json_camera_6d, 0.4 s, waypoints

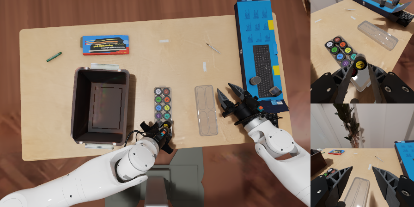R 261 -54 748, -47 -76 45, 88 -40 24, 54. L 40 95 786, 40 -33 86, 72 69 -7, 33. Camera 875, 1 -9 -100
{"right": {"position": [0.261, -0.054, 0.748], "rotation": [0.000, -0.506, -0.863, 0.885, -0.402, 0.235], "gripper": 0.054}, "left": {"position": [0.040, 0.095, 0.786], "rotation": [0.567, -0.646, -0.511, 0.721, 0.690, -0.073], "gripper": 0.033}}

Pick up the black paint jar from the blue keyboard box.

{"right": {"position": [0.372, -0.072, 0.764], "rotation": [0.095, -0.632, -0.769, 0.982, -0.066, 0.175], "gripper": 0.054}, "left": {"position": [0.042, 0.094, 0.784], "rotation": [0.593, -0.620, -0.514, 0.701, 0.712, -0.051], "gripper": 0.000}}
